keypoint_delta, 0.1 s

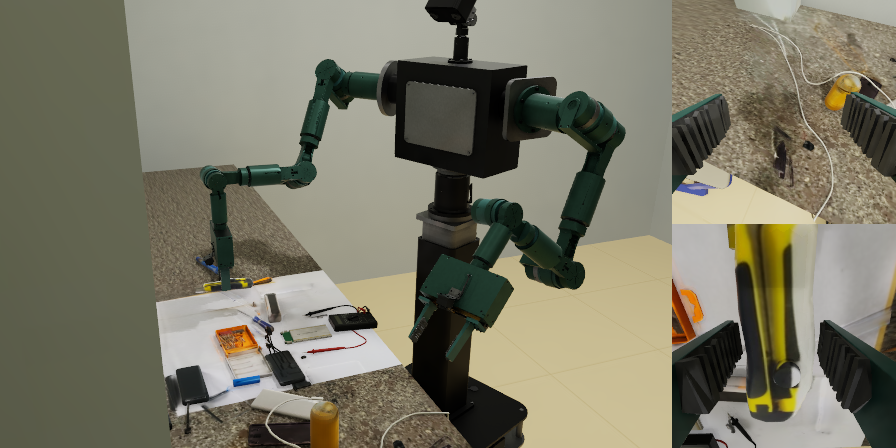R -318 789 1679, 1 100 0, -29 0 96, 51. L 181 621 1053, -55 68 -49, -67 -1 74, 80. Base. Camera 886, 0 34 94, 100 0 0

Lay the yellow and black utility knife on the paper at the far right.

R500500500488500539512500462 L500500500500499500500500500 B510499502
